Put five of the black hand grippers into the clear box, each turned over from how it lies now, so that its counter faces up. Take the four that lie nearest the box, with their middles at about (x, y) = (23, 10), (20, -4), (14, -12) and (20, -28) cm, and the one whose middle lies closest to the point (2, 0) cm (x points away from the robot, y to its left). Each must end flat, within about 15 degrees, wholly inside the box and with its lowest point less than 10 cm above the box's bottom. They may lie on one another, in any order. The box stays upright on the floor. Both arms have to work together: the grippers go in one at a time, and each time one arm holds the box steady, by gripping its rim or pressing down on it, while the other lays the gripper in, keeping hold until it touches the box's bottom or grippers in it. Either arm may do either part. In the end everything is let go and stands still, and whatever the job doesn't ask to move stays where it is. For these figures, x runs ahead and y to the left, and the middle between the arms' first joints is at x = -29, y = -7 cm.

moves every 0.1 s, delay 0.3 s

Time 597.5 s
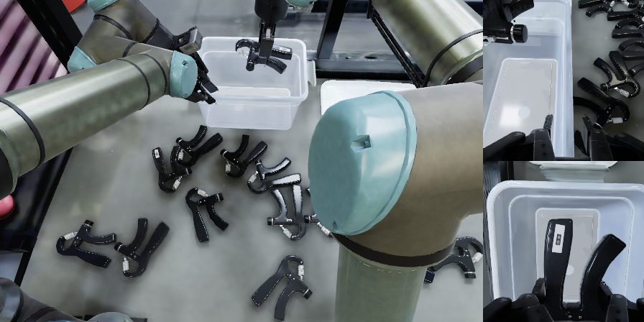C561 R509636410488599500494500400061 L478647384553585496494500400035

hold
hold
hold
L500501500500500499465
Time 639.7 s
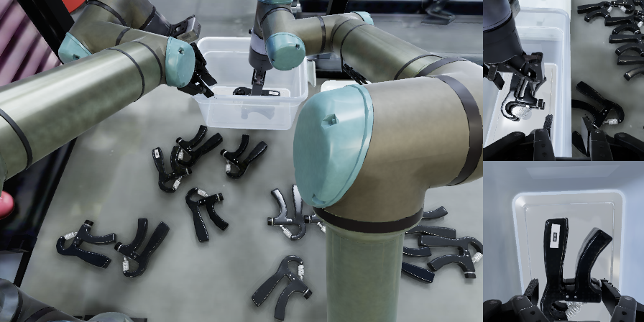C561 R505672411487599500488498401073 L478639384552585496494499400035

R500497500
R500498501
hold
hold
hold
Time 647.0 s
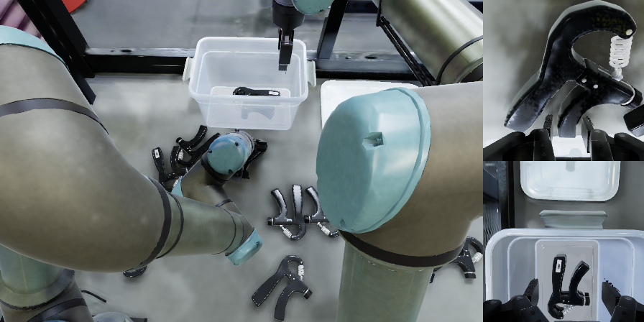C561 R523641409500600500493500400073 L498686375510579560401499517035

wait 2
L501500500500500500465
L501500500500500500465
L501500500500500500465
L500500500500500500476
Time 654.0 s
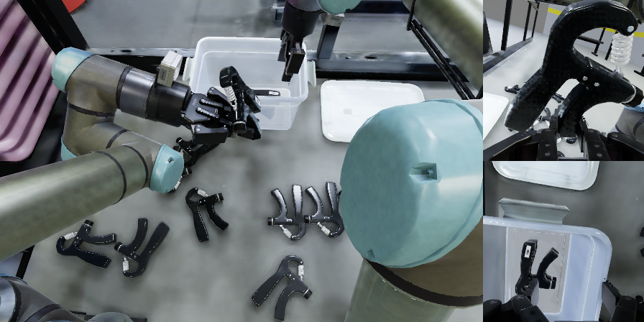C561 R522634388477596487509489401073 L502608331594527480487474404025

R477452427504493535500
R476451433507496535500
R477453443510499534500
R479457453512502531500
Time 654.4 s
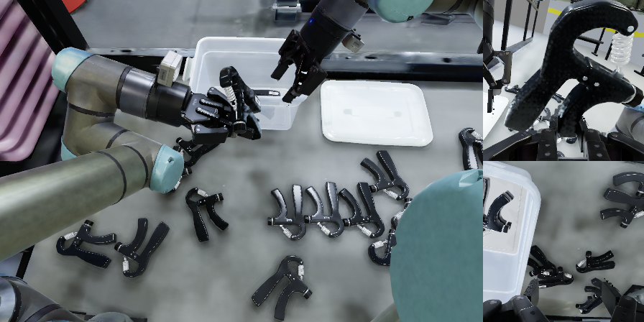C561 R514619360442579480526495404073 L502608331594527480487474404025

R482461463513506528500
R486467472513507523500
R491474480512507519500
R494482487510506513500
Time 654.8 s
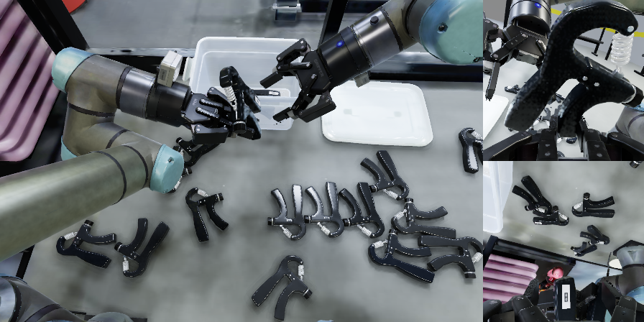C561 R506603342415552490522518404073 L502608331594527480487474404025

R497489493506504508500
R499495497503502503500
R500498499
hold
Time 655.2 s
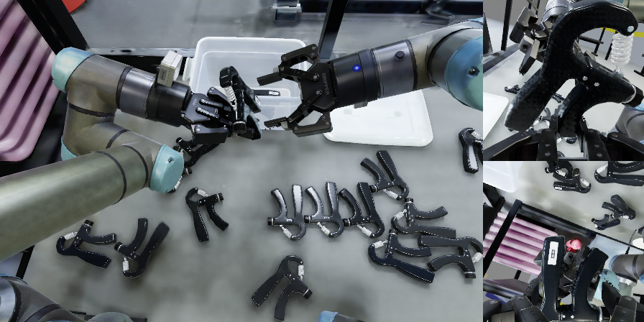C561 R504596336406535503510533406073 L502608331594527480487474404025

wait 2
R498498500 L502499500
R497497500 L503498500
R495496500 L504498500
R496496500 L504498500
R496496500 L504498499
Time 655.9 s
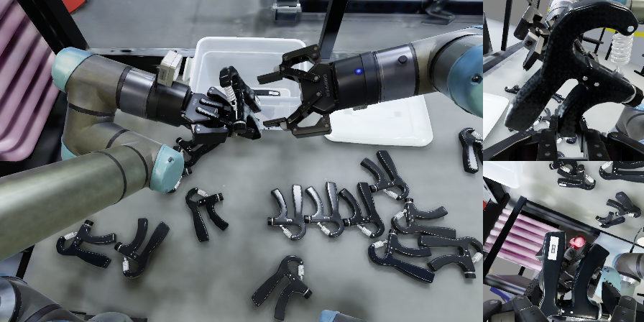C561 R503595336406534503509534406073 L503608331594527480487474404025

R498498500 L503499499
R498498500 L503499499
R498497500 L503499500
R497497500500499499500 L503498500
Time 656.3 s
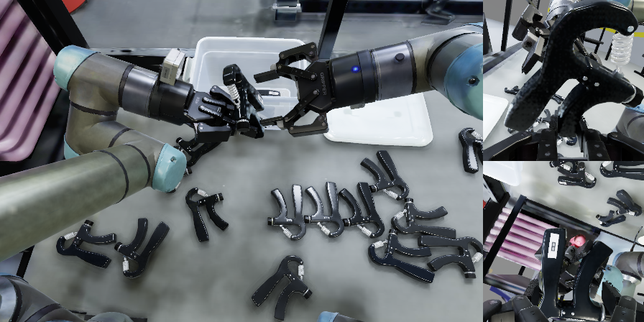C561 R502594336406534503509533406073 L504607331594527480487474404025

R497497500 L502499500
R497498500 L502499499
R498498500 L503499499
R498498500 L503498499
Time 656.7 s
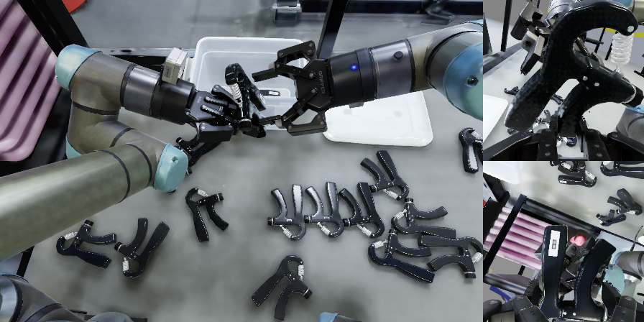C561 R501593336406535503510533406073 L505607331594527480487474404025

R498498501 L502498500
R498498501 L502499500
R497497500 L502499500
R498497500 L503499499
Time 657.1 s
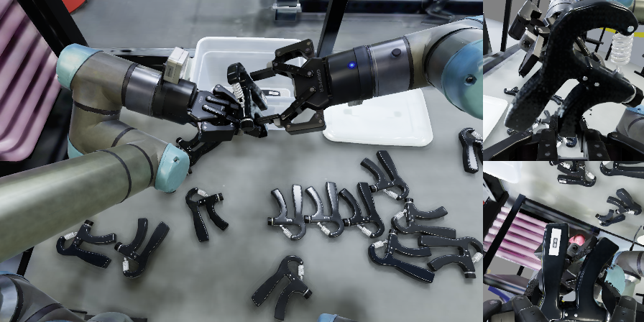C561 R501593336406535503510533406073 L505606331594527480487474404025

R497497500 L503499500
R498498501501499500500 L503499499
R498499500 L502499500
hold
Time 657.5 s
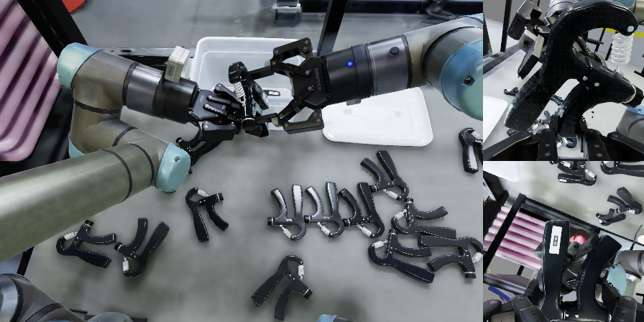C561 R500592336406535503510533406073 L506606331594527480487474404025

hold
hold
hold
R500500500500500499460
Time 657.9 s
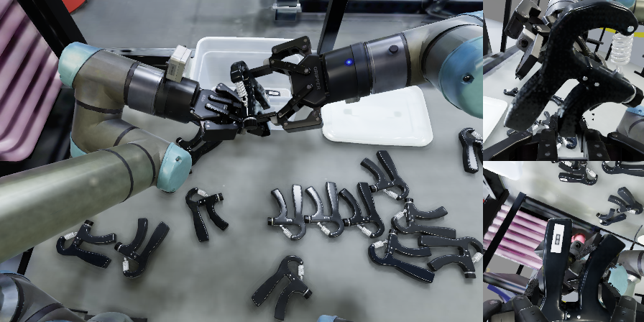C561 R500592336406535502511534407073 L507605331594527480487474404025

R500500500500500499460
R500500500500500499460
R500500499500500500460
R500500499500500500460
R500500499500500500460
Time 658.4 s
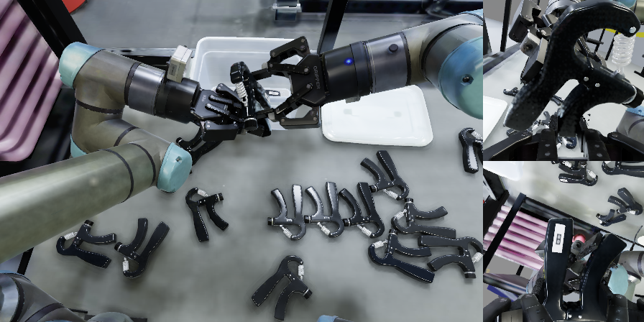C561 R500592337407536502511534407061 L507606331594527480487474404025

hold
hold
L499500500500500500514
L499500500500500500511
R506497500 L494496500500500500511
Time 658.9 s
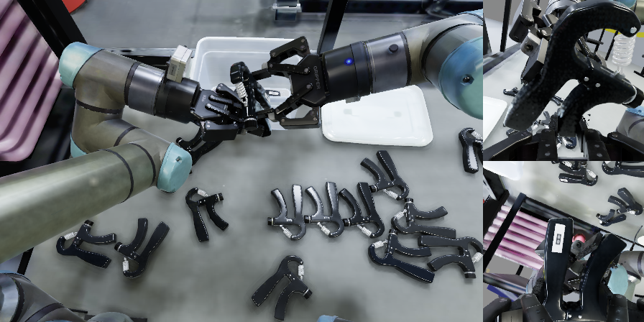C561 R500592337407536502511534407061 L507605331594527480487474404025

R511493500 L489493501501500500506
R515490501 L485490500
R514490500 L486490500
R514491501 L487491500
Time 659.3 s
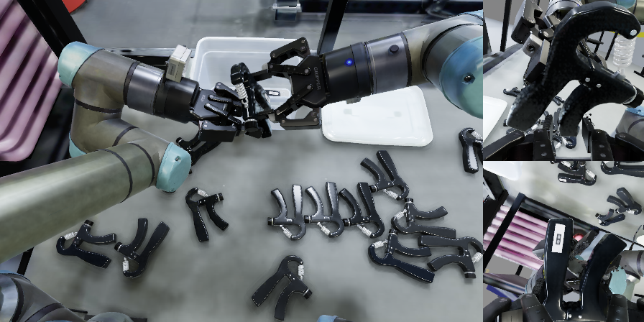C561 R501591336407536502511534407061 L505604331594527480487474404036

R509494501 L491494500
R504497501 L496497500
hold
hold
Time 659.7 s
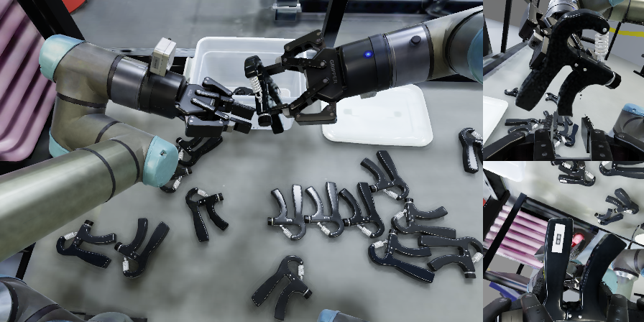C561 R506588336407536502511534407061 L500602331594527480487475404035

hold
R501501502500500499490
R501504505498498496490
R502510510495496492490
R503516515491494488490
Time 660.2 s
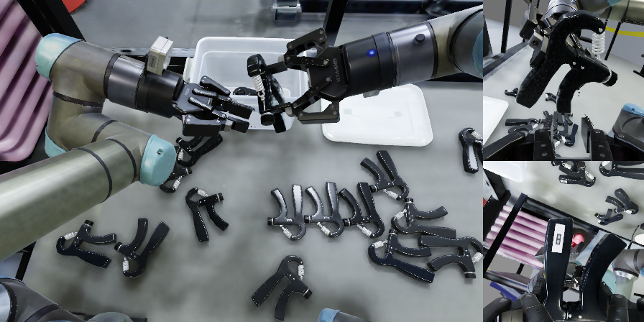C561 R506588336407536502511534407061 L500601331594527480487475404035

R506522522489494484490
R507528529488495481490
R509534538488496477490
R510540547489498474490
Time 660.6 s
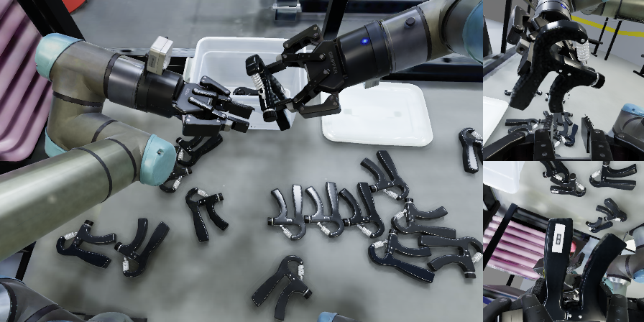C561 R507593341412548493520523405061 L500601331594527480487475404035

R511543556491500471490
R509546563493504470490
R507546569496507470490
R504546573498509470490
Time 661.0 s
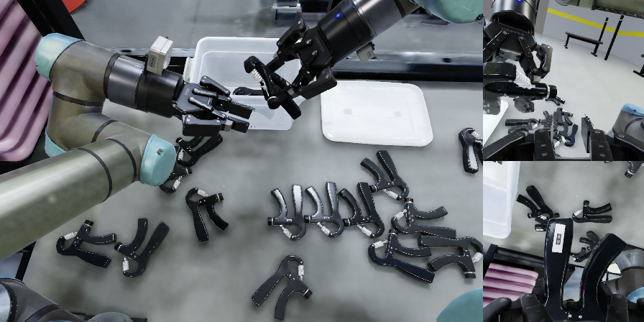C561 R511606357432571482528502404061 L500601331594527480487475404035

R501544574501511472490
R497541571504512475490
R495536566506513478490
R492530559507512482490
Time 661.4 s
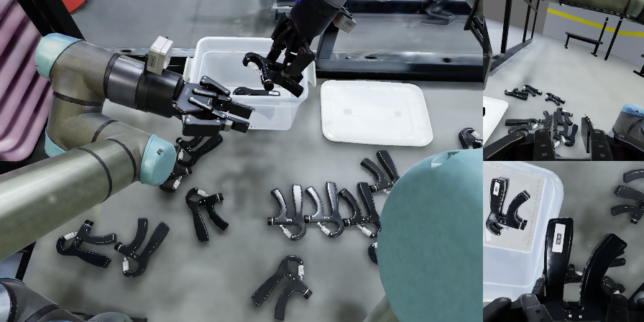C561 R513622382461591485516490402061 L500601331594527480487475404035

R492524549507511485490
R492518537506509490490
R495511522504506494490
R497505510501502498490
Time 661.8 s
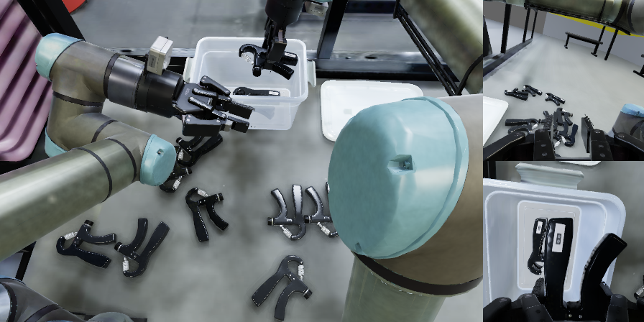C561 R511633404482598497499497400061 L500601331594527480487475404035

R499502502
R500501501
hold
hold
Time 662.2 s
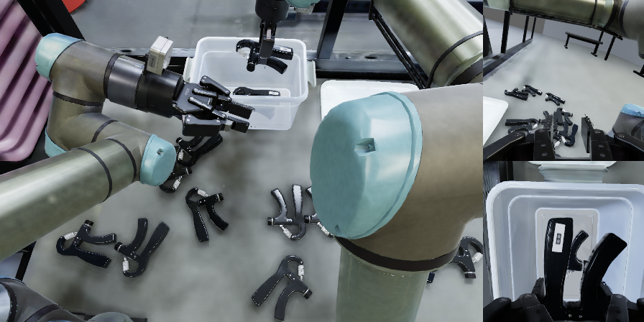C561 R509636410487599500494500400061 L500601331594527480487475404035

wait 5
L500503506500499502500
L501511522503497505500
L500523545506494511500
L497536565510493516500
L490546576511494521500
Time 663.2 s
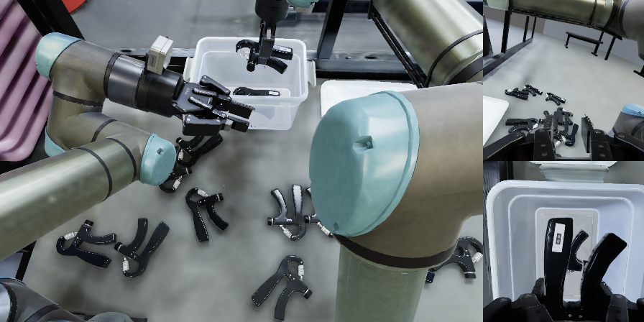C561 R509636410487599500494500400061 L500602333594529481489475404035

L481553579512497525500
L471556576511500528500
L463554567511503529500
L458550556508505528500
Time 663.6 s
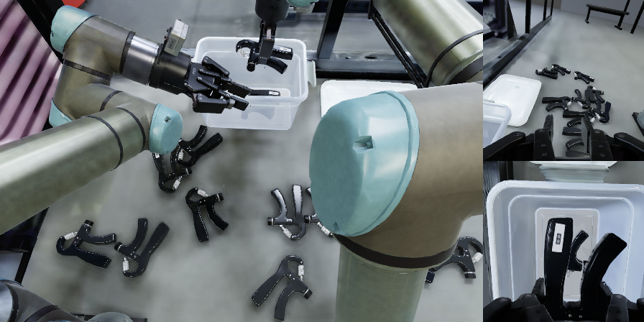C561 R509636410487599500494500400061 L498617359585552493500487401035

L458542543506507525500
L464531531503507520500
L476519518502505512500
L489509508500502505500
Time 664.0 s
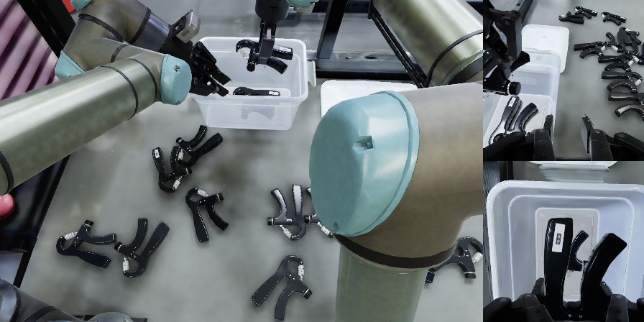C561 R509636410487599500494500400061 L484634380562579497497499400035

L497505501
L499502500
L500502499
L500502499
